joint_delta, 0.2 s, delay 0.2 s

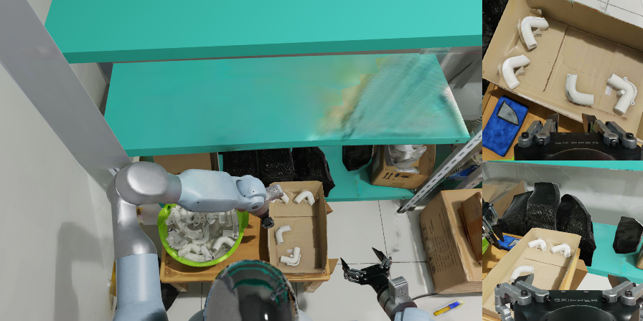R joints -111 77 73 137 19 -31 -40, 303 -325 256, 79 24 -56, 29 -96 1, 104. L joints -41 -80 100 -89 -104 38 -2, 450 -69 133, 7 -24 -97, -94 -33 1, 34. Camera -42 3 1428, 50 2 -87, 1 -100 -2

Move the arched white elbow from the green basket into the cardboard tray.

L409593565373332535384499
